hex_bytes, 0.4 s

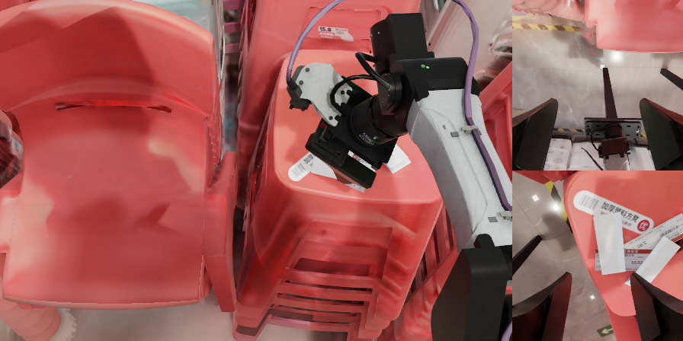R 174 769 435, -35 90 24, 41 -8 91, 63. L -313 591 266, -3 89 46, 100 2 4, 87. Camera 928, 5 88 47, 100 -6 0

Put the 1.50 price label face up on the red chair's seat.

7EE85F94085C7FF7554A1800800800800800800000
